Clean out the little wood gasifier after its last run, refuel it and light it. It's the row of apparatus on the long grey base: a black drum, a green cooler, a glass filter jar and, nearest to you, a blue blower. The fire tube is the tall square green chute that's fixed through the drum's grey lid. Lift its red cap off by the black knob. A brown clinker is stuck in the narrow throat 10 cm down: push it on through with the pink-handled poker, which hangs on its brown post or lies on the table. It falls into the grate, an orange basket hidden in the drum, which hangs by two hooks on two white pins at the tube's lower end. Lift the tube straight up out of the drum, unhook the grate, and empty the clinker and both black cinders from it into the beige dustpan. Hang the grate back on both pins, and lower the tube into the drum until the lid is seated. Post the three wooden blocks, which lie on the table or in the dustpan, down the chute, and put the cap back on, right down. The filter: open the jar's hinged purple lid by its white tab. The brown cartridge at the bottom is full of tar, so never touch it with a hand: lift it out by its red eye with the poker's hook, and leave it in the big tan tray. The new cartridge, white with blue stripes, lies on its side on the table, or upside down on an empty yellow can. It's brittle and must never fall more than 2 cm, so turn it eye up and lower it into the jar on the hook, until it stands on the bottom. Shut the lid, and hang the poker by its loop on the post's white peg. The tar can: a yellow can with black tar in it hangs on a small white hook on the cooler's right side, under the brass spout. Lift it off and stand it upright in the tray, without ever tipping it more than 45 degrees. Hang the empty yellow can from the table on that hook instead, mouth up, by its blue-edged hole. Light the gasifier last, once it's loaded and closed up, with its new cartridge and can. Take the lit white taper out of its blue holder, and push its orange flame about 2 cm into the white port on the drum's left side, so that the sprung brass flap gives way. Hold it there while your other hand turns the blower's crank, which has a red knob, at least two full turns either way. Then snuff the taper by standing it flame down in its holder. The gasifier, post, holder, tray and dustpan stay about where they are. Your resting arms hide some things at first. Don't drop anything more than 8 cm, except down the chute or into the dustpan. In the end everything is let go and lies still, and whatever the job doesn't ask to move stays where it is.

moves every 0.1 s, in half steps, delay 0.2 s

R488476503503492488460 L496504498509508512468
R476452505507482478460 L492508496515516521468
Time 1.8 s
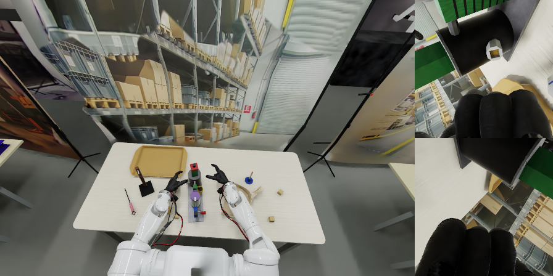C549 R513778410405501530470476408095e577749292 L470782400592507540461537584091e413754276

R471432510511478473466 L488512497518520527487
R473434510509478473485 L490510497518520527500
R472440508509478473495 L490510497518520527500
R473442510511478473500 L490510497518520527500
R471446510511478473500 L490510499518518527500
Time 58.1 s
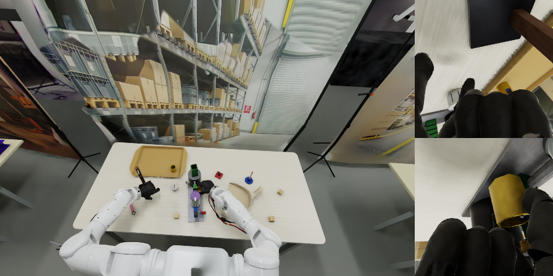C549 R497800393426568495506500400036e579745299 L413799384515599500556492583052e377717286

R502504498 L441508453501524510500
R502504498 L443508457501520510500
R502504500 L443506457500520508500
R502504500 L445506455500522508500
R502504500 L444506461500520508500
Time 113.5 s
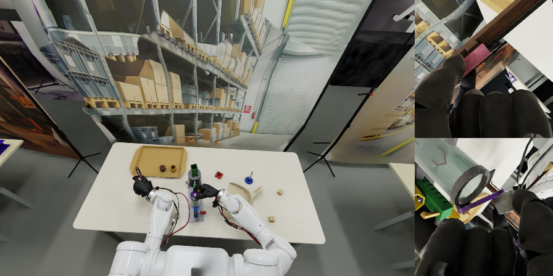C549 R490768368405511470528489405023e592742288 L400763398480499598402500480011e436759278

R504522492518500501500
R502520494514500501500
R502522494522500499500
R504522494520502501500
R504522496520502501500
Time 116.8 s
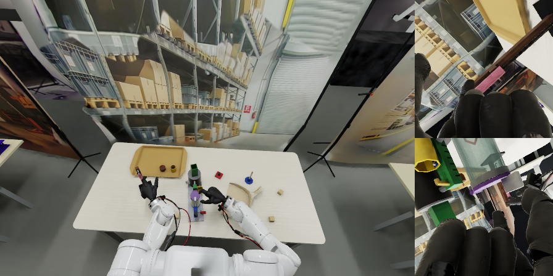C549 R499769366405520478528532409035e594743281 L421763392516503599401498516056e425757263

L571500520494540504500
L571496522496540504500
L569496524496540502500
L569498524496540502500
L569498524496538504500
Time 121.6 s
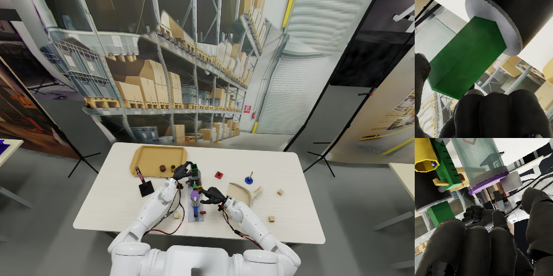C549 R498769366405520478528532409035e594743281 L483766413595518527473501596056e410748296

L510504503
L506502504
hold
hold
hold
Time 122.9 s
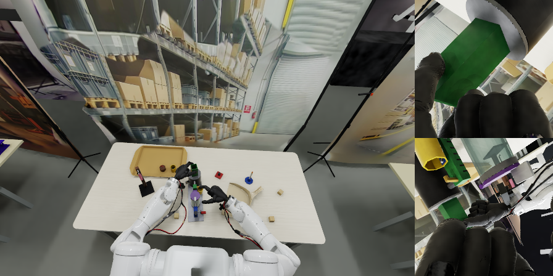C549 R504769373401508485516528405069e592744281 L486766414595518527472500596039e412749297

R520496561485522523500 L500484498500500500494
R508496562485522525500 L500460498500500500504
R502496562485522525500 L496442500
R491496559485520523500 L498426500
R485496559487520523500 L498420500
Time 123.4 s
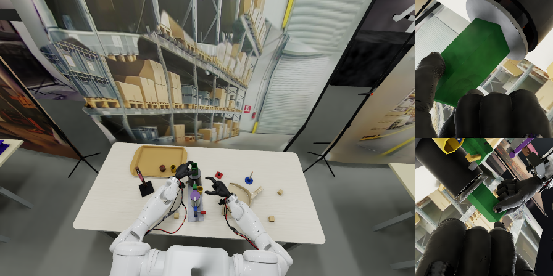C549 R508769386401487503495516401069e586747283 L486762414594518527472500596039e411748297

R488496541493512514500 L498442500
R484496539491512515500 L498442502
R481496551487518519500 L496436500
R478494539491514515500 L496440502
R491496517498506506500 L498442500502502500500
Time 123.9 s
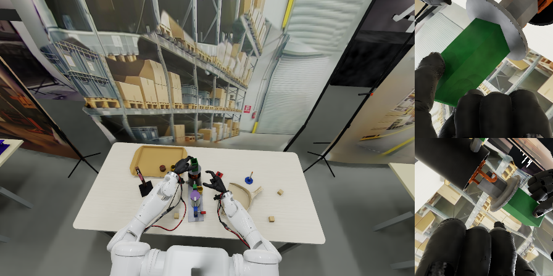C549 R504768399407471521478502402069e576751287 L486745414594518527472501596039e409746298

R502498508 L500436498
R502500504 L498442500502502500500
R502498504 L505458490502516500500
R502498504 L511472479500530500500
R502498504 L509468481502534500500
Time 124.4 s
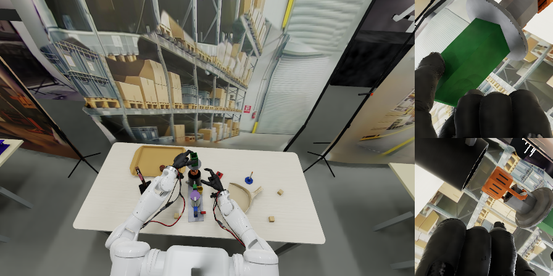C549 R503768401408469523476500403069e572752289 L488734412596518521478501598039e406743302

R502498504 L509474483502534500500
R502498504 L502484492500518500500
L500486494500514500500
L507486488500520500500
L505484490500520502500
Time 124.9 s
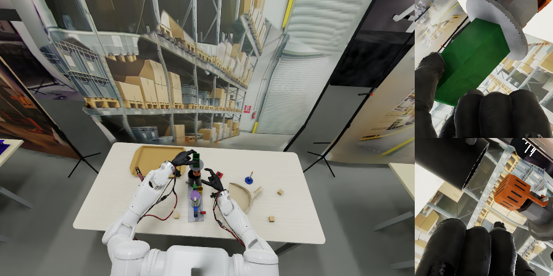C549 R503768401408469523476500403069e572752289 L490728408598517499501500600039e404739306

L502492496500512502500
L500492496500510500500
L504492492500512500500
L504490492500512500500
L504488492500514500500
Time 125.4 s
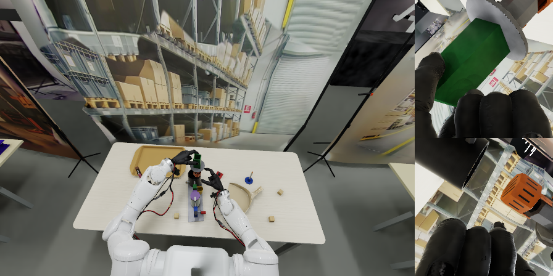C549 R503768401408469523475500403069e572752289 L492726405597518485515500599039e404737309

L506490492500514500500
L504492498500508498500
L502496500
hold
hold
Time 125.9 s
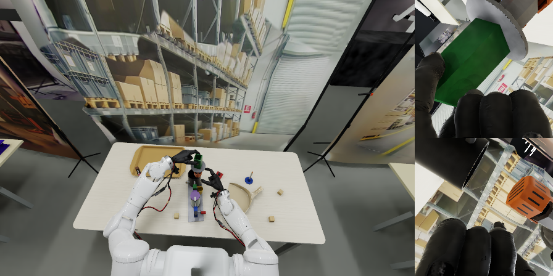C549 R503768401408469523475500403069e572752289 L493724404595518476524500597039e404735312

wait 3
R484494505502500502500
R472490508504502504500
R474492505
R478496503
R480496503
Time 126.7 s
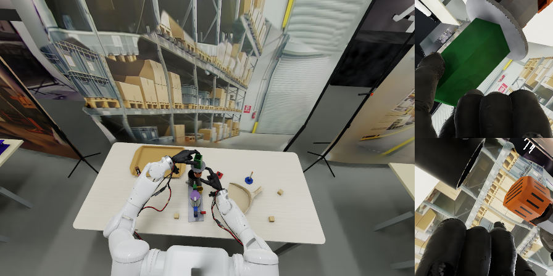C549 R500766402409467524474502403069e569752290 L493724404595518476525500597039e404735312

R478494503
R486498501
R488500501
R486500501
R482496501
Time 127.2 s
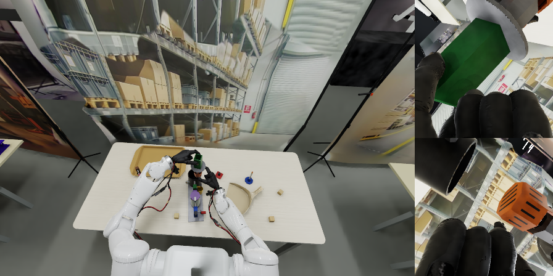C549 R496765403409466524474502403069e567753291 L493724404595518476525500597039e404735312

R484496503
R488498501
R494500500
R498504498
R498504498
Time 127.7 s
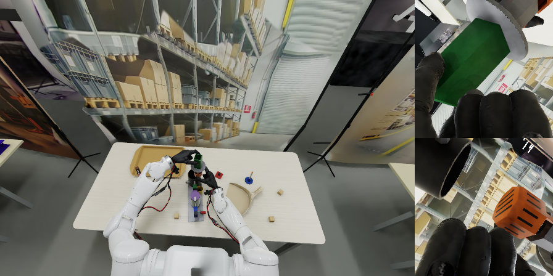C549 R494764404409466524474502403069e565753292 L493724404595518476525500597039e404735312

R498504498
R498502498
R498502498
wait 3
R498502498500500500469
R498500500500500500469
R500500500500500500488
hold
hold
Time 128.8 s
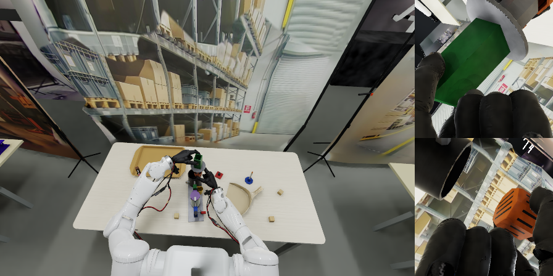C549 R494764404409466524474502403045e566753292 L493724404595518476525500597039e404735312

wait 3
R500494498500500496500
R502486498
R502484498
R500486498
R508492498
R516494495
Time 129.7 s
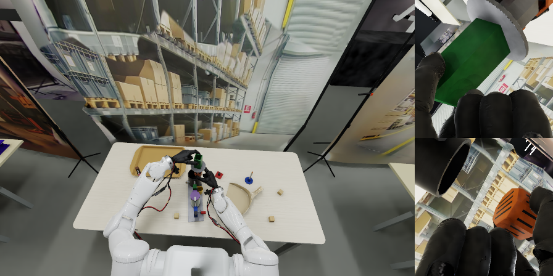C549 R494763404408469524474502403045e567752291 L493724404595517475525500597039e404735312

R522498493
R526500493
R526510493
R528516494
R532524492
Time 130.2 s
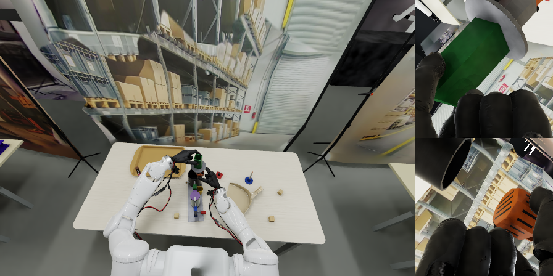C549 R498762403408468524474502403045e570752290 L493724404595517475525500597039e404735312

R536524494
R534522496
R530514496
R526508497
R522504497
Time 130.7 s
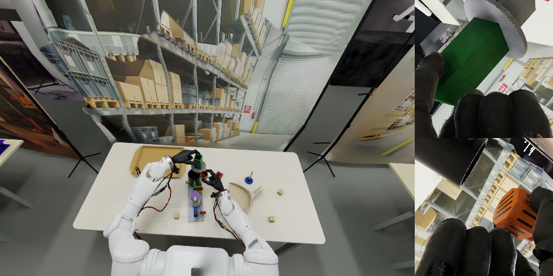C549 R504767401408468523475502403045e572752288 L493724404595517476525500597039e404735312

R518502497
R518502497
R518502497
R516502497
R512500499
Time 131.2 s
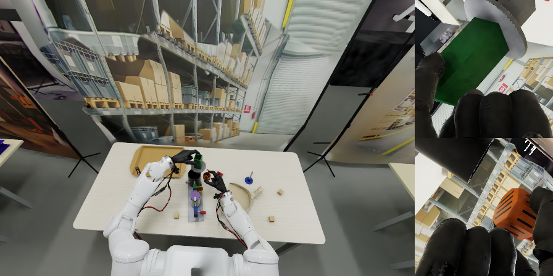C549 R508769400408468524475502403045e574752287 L493724404595517476525500597039e404735312

R506498500
R504498500
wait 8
R527500490500506494500
R557498481497510490500
R573500474497512490500
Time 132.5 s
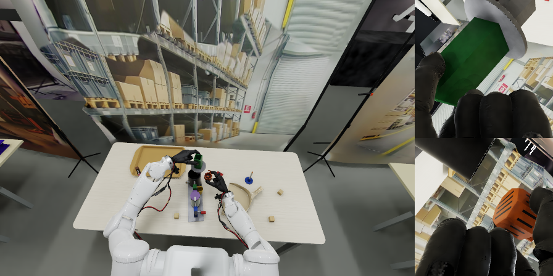C549 R511769399408469524474502404045e576752286 L493724404595517476525500597039e404735312

R543500482498508494500
R541502482498508494500
R555498479500510492500
R573500476497512490500
R543502484498506494500
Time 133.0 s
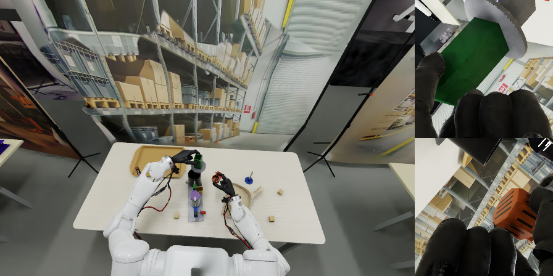C549 R524769395409475533465503406045e585750277 L493724404595517476525500597039e404735312

R543500482498506494500
R555498479498510492500
R571500474497514490500
R541502482498508494500
R541502482498506494500
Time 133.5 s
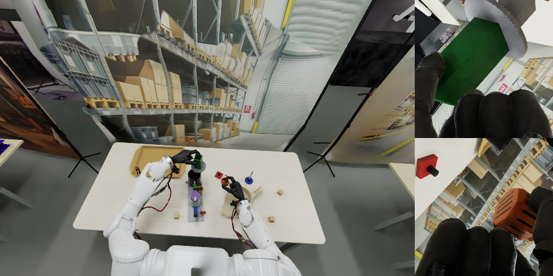C549 R541768389411483543456504410045e594745268 L493724404595517476525500597039e404735312

R557500479498510492500
R573502476497514490500
R541502484498508494500
R541502482498506494500
R555498479498510492500
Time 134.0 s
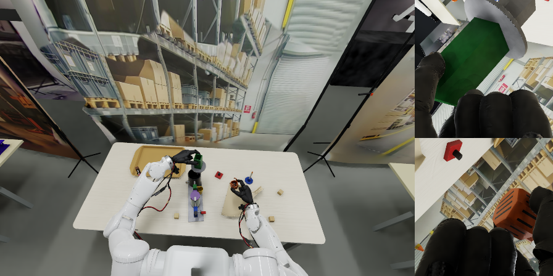C549 R553769385414489549450505414045e600739262 L493724404595517476525500597039e404735312

R571502476497512488500
R541502482498506492500
R543502482498508494500
R557500479498510492500
R571502476497512490500
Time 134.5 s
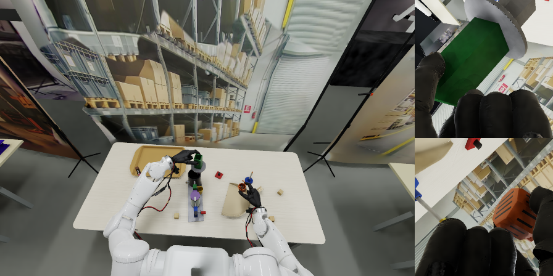C549 R566768380418495556443508418045e606732256 L493724404595517476525500597039e404735312

R541502484498508494500
R526510491497496484500
R526512495499486474500
R526516503498480468500
R515516509498478468500
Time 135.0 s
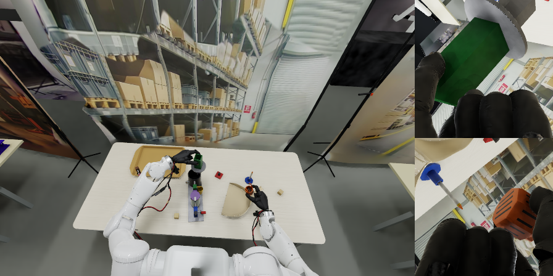C549 R576769376419504558443513419045e610727254 L493724404595517476525500597039e404735312

R507514510498478470500
R507514510498478472500
R507514512498476472500
R507514512498476470500
R507512512498478470500
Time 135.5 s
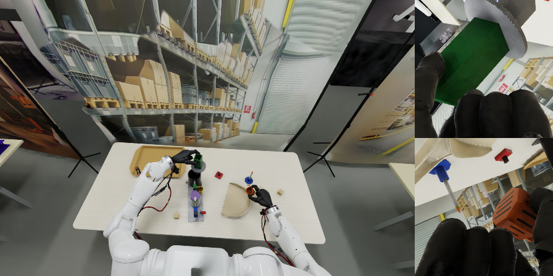C549 R579774377413528540466524409045e613722259 L493724404595517476525500597039e404735312

R507512512500478472500
R505514512500478472500
R505514514500478472500
R499514512506478472500
R497514512512478473500
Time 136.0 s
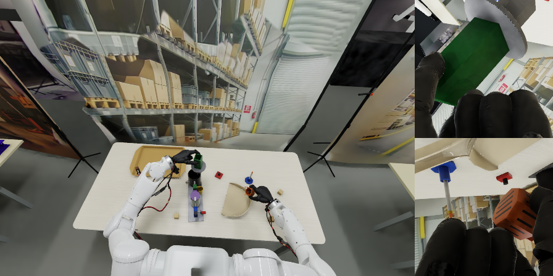C549 R580778379417552521493528404045e614721266 L493724404595517476525500597039e404735312

R495516510513480475500
R495516510513480475500
R492516508512478473500
R492516508512480473500
R493516510513480475500
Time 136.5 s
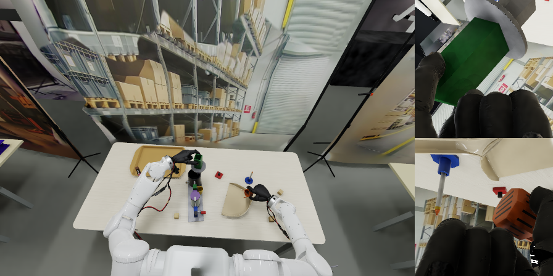C549 R579783381430570511521536409045e613723272 L493724404595517476525500597039e404735312

R493516510513478475500
R491516511515478475500
R491516511515480475500
R490514507517482475500
R490508503519482475500
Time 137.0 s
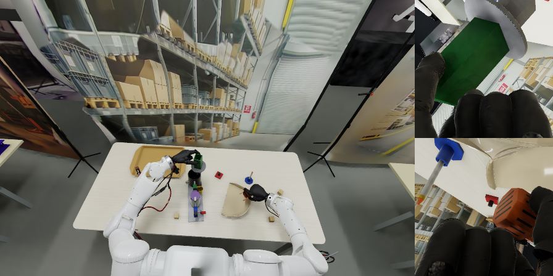C549 R578787382447585508548538420045e612724277 L493724404595517476525500597039e404735312

R488506499523482477500
R488504497525484477500
R488504495525484477500
R487506491523484479500
R489506491523484479500
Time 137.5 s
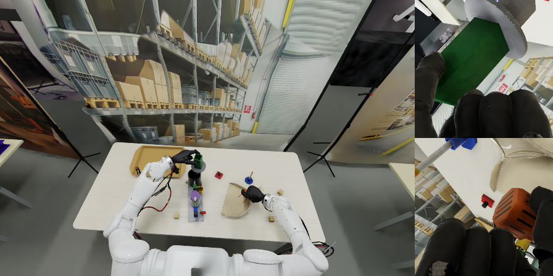C549 R576789382468592521569538439045e613723277 L493724404595517476525500597039e404735312

R487508491525484479500
R487508491525484479500
R487508491523484479500
R487506491523484477500
R488506493525484477500
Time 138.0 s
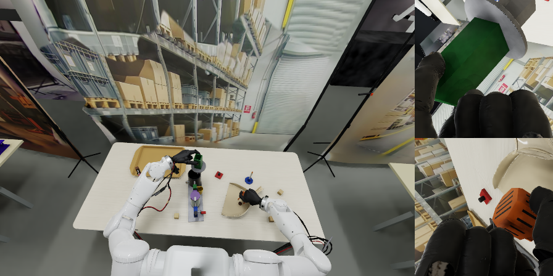C549 R574791381481591537583535456045e614721275 L493724404595517476525500597039e404735312

R492506492513492487500
R496504496
hold
hold
hold
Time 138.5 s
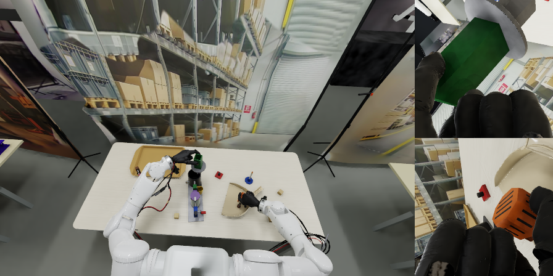C549 R573791380489588547590529467045e614720274 L493724404595517476525500597039e404735312

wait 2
R502494502491506511500
R506488504479512521500
R512484507477514523500
R513482511477516521500
R511484509475516521500
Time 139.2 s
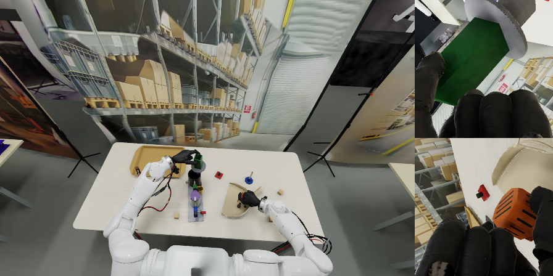C549 R573790380481591536583535457045e614720275 L493724404595517476525500597038e404735312

R511482511477516521500
R513484511477516521500
R511484509475516523500
R513484509475516523500
R513484511477516521500
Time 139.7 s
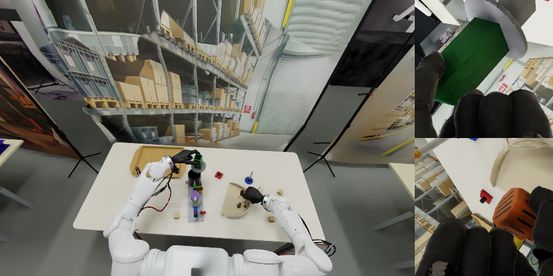C549 R575787381467592520570538439045e614720276 L493724404595517476525500597038e404735312

R513482509479518523500
R510480505481520525500
R510482499485520525500
R510484495488520527500
R510484493488522527500
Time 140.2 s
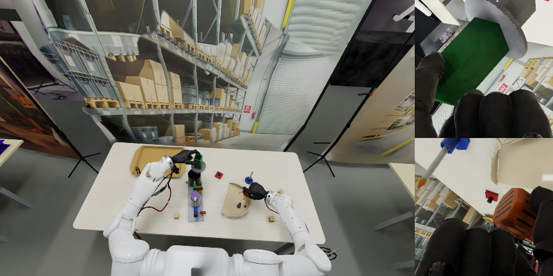C549 R577782383449585509549538422045e614721276 L493724404595517476525500597038e404735312

R508486494485522525500
R508484492485522525500
R508482492488522527500
R510484491488522527500
R508486492488522527500
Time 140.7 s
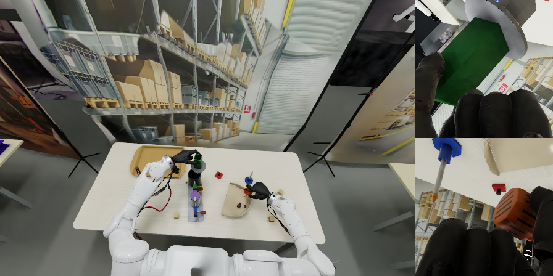C549 R578777382430571511522537410045e615720272 L493724404595517476525500597038e404735312

R502486494488520527500
R494488496488518527500
R464492506489512527500
R441496513494506528500
R443494513497504524500
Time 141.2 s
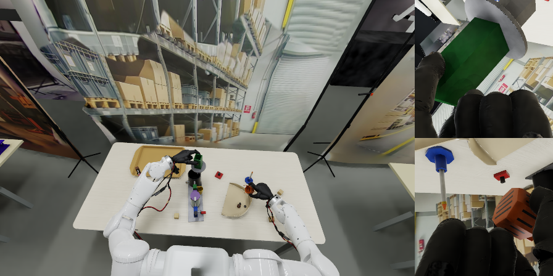C549 R578773381417553518497528404045e615719268 L493724404595517476525500597038e404735312

R443496515497502522500
R435496520497502524500
R433498520497502526500
R435500520497504526500
R433500520497504526500
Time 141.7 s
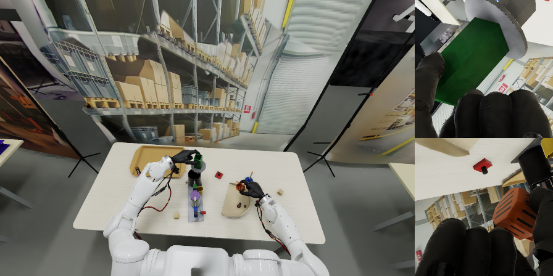C549 R561772385407531519488522403045e610728270 L493724404595517476525500597038e404735312

R435498518495502524500
R435498518495504524500
R433498520497504526500
R433500518497502526500
R435498520497502526500
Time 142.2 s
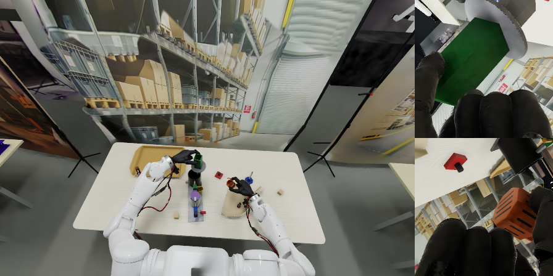C549 R546772389403513521481516403045e602737273 L493724404595517476525500597038e404735312

R433496522498504528500
R435498518495504526500
R433498518495502524500
R431498520497504526500
R433498520497504526500
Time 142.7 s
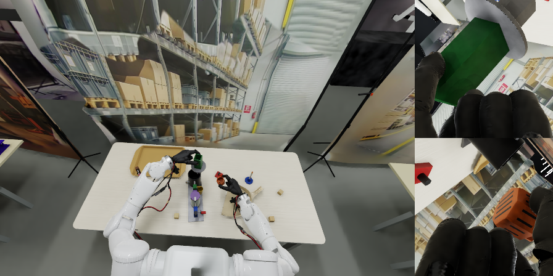C549 R530771394403491524476508403045e590746278 L493724404595517476525500597038e404735312

R433498518495502524500
R431494520497502522500
R439492518499502518500
R445490515499500510500
R455486513
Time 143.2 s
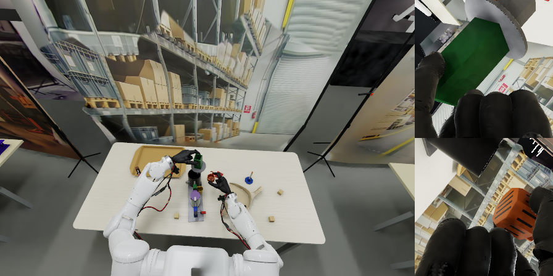C549 R512770398408471526472500404045e577752283 L493724404595517476525500597038e404735312

R465486510500500502500
R474486507
R478486507
R478484505
R478480505
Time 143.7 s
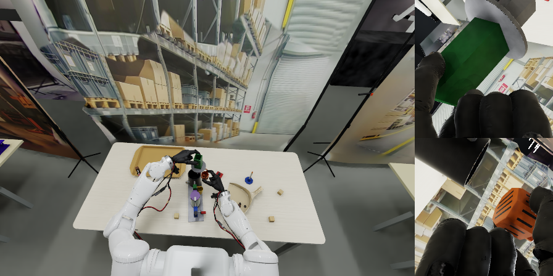C549 R504767401409469527472499404045e571753286 L493724404595517476525500597038e404735312

R480476503
R482472503
R488482503
R496492500
hold
